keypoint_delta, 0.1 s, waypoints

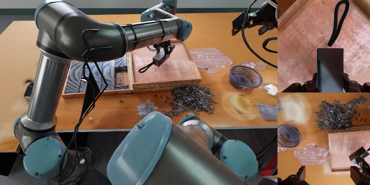R 376 304 487, 2 87 49, -100 2 1, 87. L 136 603 734, 0 100 0, -77 0 64, 50. Camera 728, -1 80 60, 100 1 0

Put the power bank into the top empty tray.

L499513500530500475470500525
